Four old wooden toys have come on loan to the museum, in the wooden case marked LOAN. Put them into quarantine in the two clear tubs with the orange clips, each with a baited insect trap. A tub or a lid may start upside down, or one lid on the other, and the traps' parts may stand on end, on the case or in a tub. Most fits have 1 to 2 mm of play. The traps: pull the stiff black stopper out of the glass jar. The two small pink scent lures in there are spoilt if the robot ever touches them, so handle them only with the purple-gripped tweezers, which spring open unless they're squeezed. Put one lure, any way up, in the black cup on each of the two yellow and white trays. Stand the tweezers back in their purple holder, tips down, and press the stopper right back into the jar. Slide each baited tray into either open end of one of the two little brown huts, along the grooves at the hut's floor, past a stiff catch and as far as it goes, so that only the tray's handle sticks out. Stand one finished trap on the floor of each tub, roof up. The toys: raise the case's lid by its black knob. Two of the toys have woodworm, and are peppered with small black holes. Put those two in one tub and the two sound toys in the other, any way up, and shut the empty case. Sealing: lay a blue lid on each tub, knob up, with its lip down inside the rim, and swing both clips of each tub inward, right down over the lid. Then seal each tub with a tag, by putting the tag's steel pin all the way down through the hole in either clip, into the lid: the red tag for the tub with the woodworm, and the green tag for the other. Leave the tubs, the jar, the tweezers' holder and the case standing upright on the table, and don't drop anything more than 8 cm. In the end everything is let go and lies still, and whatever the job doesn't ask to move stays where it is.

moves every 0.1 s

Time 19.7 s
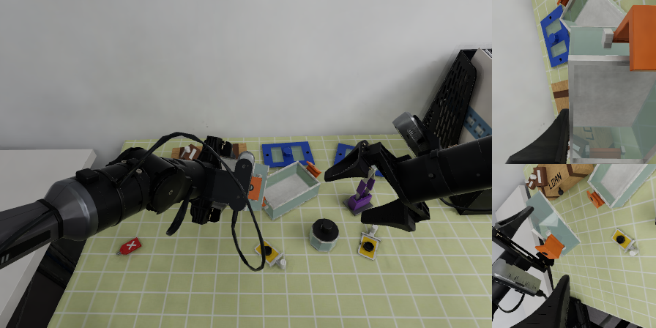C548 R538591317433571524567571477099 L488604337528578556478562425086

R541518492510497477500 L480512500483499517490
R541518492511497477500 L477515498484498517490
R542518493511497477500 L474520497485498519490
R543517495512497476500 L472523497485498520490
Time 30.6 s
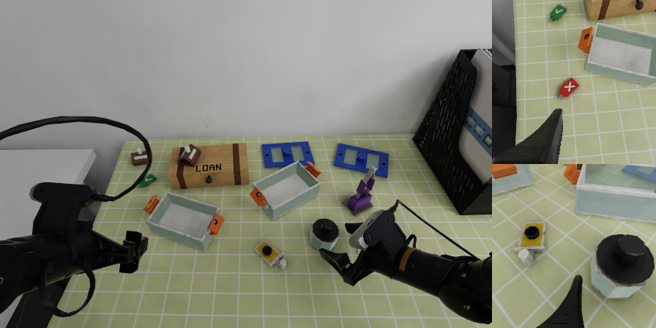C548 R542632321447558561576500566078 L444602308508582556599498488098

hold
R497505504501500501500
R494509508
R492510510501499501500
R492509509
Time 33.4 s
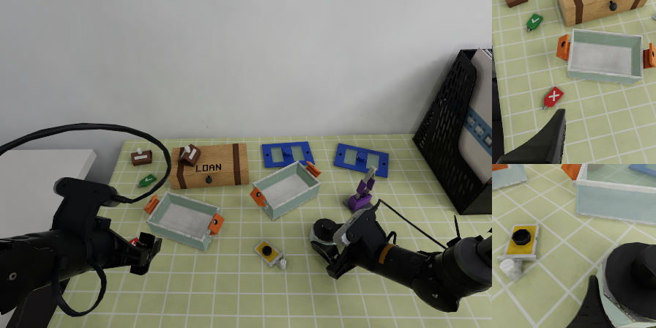C548 R537638326446556562575499566054 L452602310518581555596498471090

L544508512501524499493
L545508512501524499500
L545508511502524499490
L545508511502524499490
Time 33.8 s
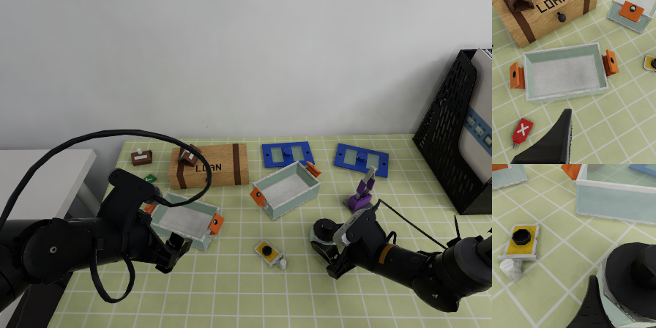C548 R537638326446556562575499566054 L466605313533581548585497447080

L545509511501524499495
L545508511501524500500
L545508510501524500490
L544509509501524499490
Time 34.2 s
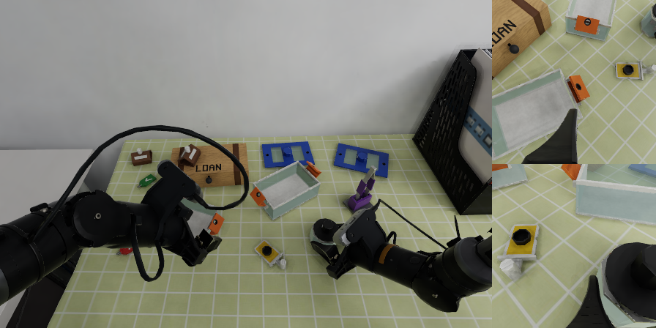C548 R537638326446556562575499566054 L481608316546580538567497426071

L544510509501524499494
L544510508501525499500
L545510507500525500490
L545511504500526500491
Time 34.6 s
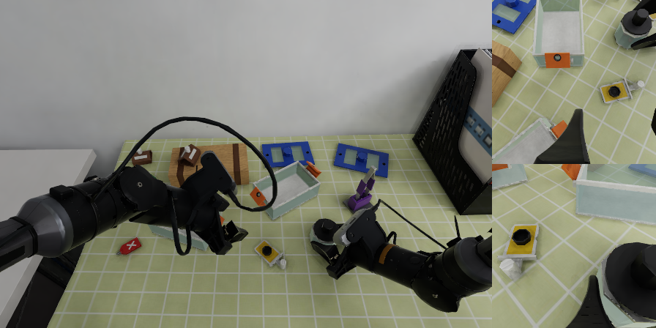C548 R537638326446556562575499566054 L494610320555579528546499411061

L545512502499526500495
L545512501498526499500
L545512501498526499490
L544512501498526499490
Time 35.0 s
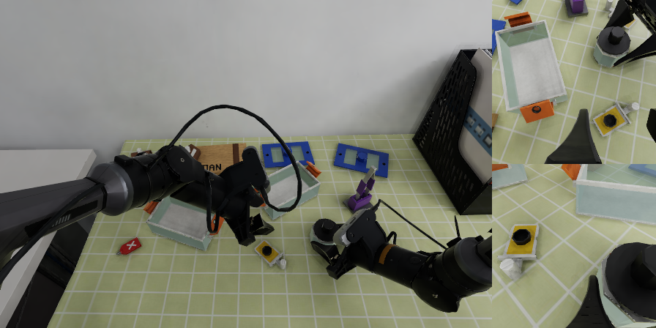C548 R537638326446556562575499566054 L508612323561578512520500402052

L544512500498526500495
L544512500498526500500
L529509496498518500500
L525510495498517501490
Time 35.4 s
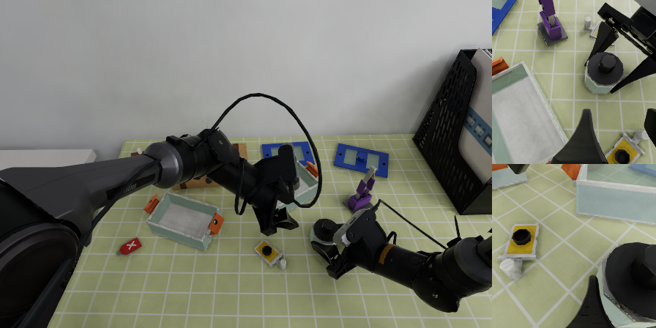C548 R537638326446556562575499566054 L521615326564577498498500400047

L523510496498517501490
L525510496498517501495
L516509494498513502500
L513508493498511502500
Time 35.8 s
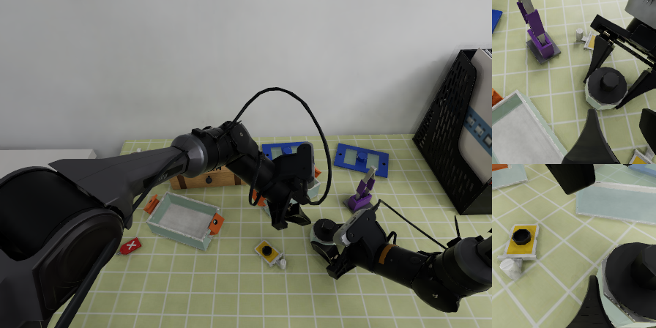C548 R537638326446556562575499566054 L528616327563577490484500401040

L512507494498510502500
L512507494497510501500
L511508493497509501500
L509508492497508502500
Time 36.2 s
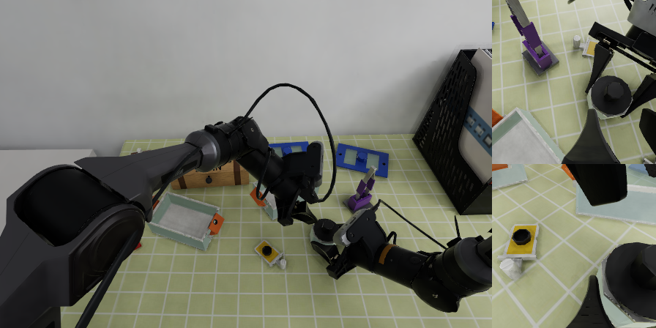C548 R537638326446556562575499566054 L532617328562577485476500403040

L508507492498508502500
L508507493498508502500
L508507493498508501500
L505507493498506502500
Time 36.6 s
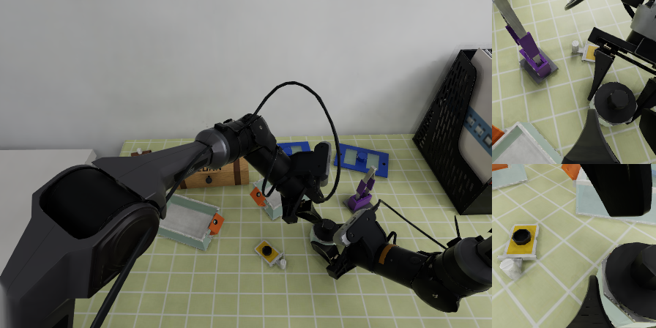C548 R537638326446556562575499566054 L534618328561577482471501404040

L502506492498504502500
L500505492498503502500
L500505492497503502500
L500505492497503501500
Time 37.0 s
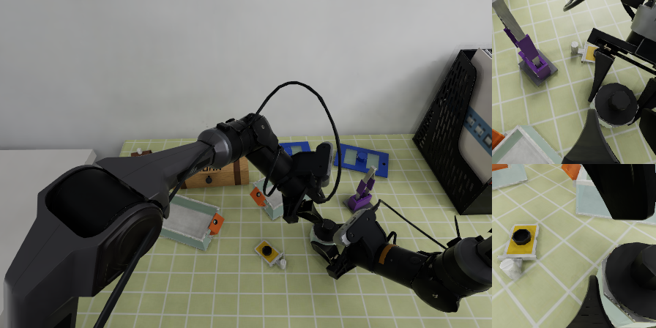C548 R537638326446556562575499566054 L535618328561577481469501405040

L500505492497503501500
L500505493498502501500
L500503495
L500502497
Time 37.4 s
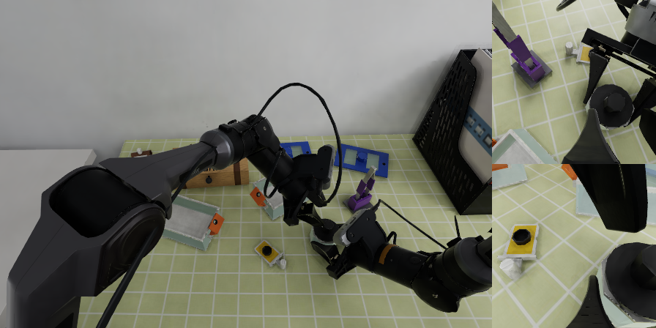C548 R537638326446556562575499566054 L535618327560577479468499405040

L499502498
L499502499
L499502499
hold
hold
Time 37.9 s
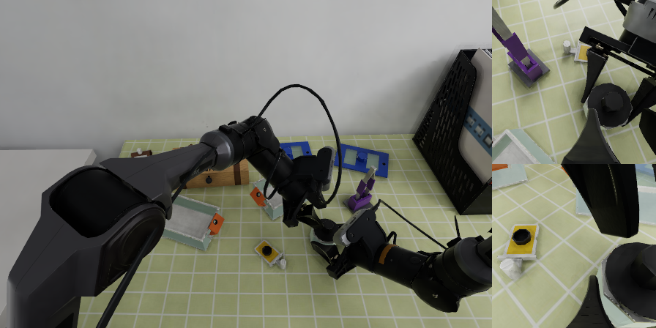C548 R537638326446556562575499566054 L535619326560577478468498405040

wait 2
L505505498
L508509497500500499500
L511512497
L511511498501499497500
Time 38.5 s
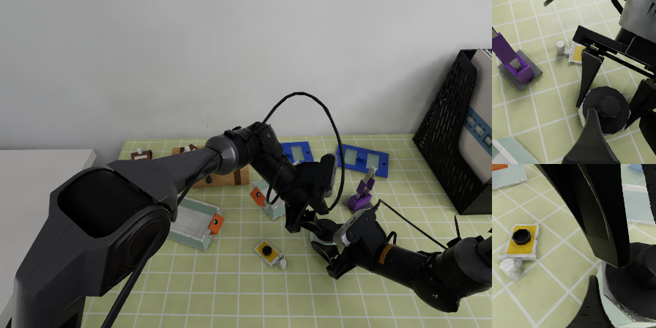C548 R537638326446556562575499566054 L536622324559577476466497406040

L509506501501498497500
L508505502501498498500
L507504502
L508505502
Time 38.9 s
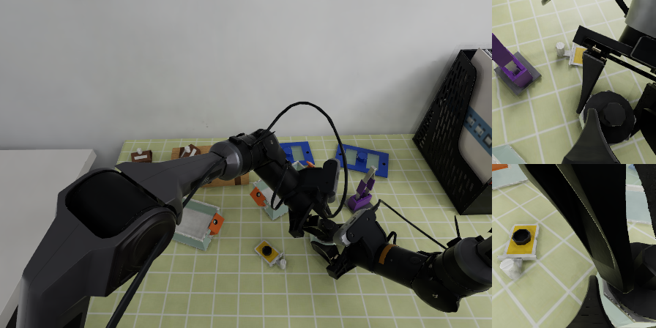C548 R537638326446556562575499566054 L538624323560576476466497406040

L508505501
L508505502
L506502503
L504501503
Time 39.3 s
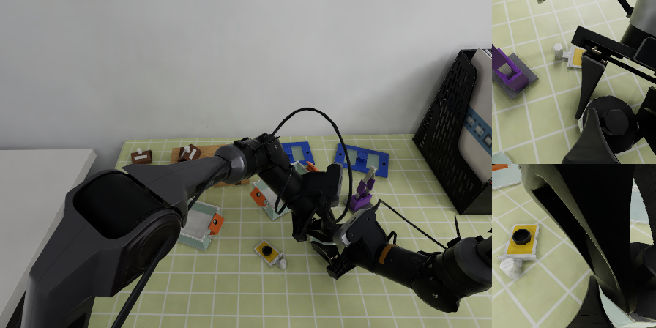C548 R537638326446556562575499566054 L539626323560576476466497406040

L503499504
L503499504
L503499504
L503499504
L502499503
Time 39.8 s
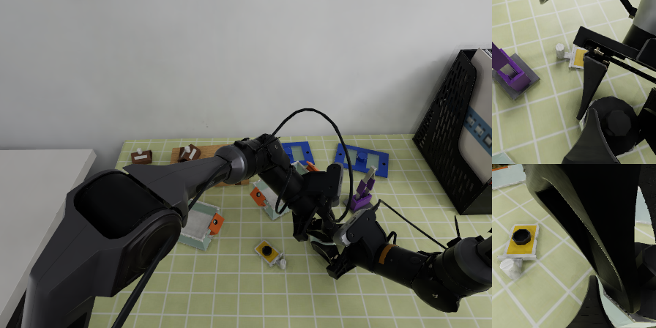C548 R537638326446556562575499566054 L540626323560576477467498406040

L502499502
L501499502
hold
hold
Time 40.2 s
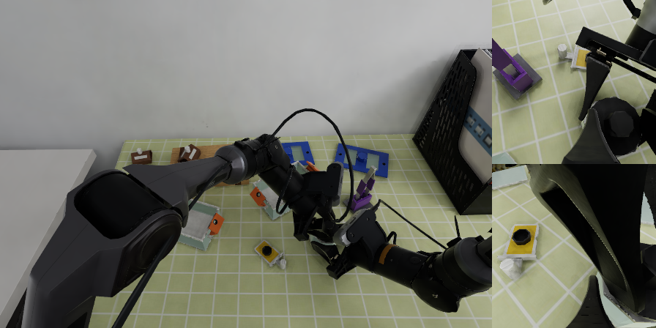C548 R537638326446556562575499566054 L540626323561576477467498406040

L500499500501500500468
L500499500501500500468
L500499500500500500482
L500499500500501500490
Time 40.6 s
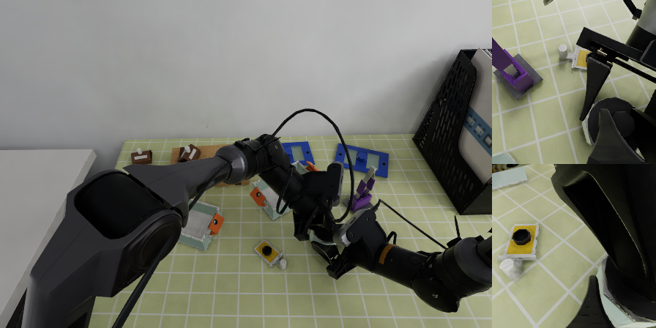C548 R537638326446556562575499566054 L540626323561576478467498405020

L500499500500501500490
L500499501500500500490
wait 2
L500496501
L500493500
L500490500
L500487500
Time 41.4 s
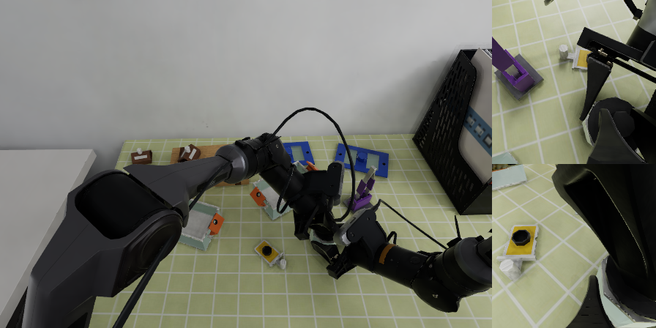C548 R537638326446556562575499566054 L540626324560577478467498405020

L500484500
L500482500
L500480499
L500479499
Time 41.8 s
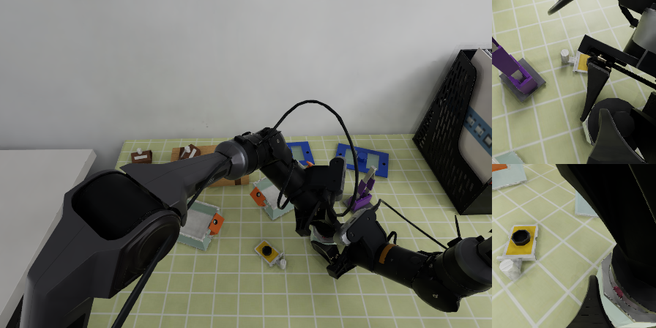C548 R538638326446557562575499566054 L540622324561576478467499405020

L499485499
L498491498
L498495498
L498496498
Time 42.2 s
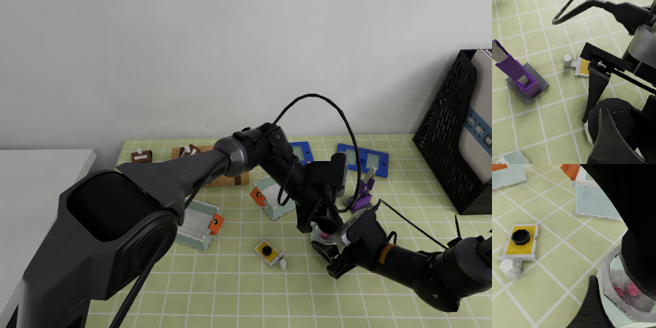C548 R538638326446557562575499566054 L541620324561576479468500405020

L498496498
L498496497
L498496498
L499497499
